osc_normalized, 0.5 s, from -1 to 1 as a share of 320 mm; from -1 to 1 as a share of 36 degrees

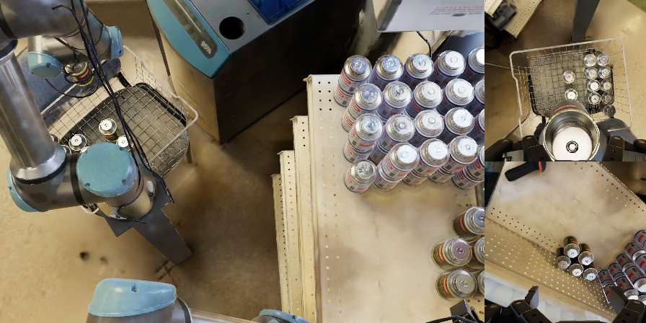R 373 -358 398, 46 4 -89, 0 100 5, 87. L 68 744 -102, 0 0 -100, -100 -5 0, 66. Camera 57 -122 1312, 16 24 -96, 82 -57 0

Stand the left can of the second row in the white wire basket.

[0.000, 0.000, 0.000, 0.000, 0.000, 0.000, -1.00, 0.060, 0.069, -0.107, 0.000, 0.000, 0.000, -0.13]
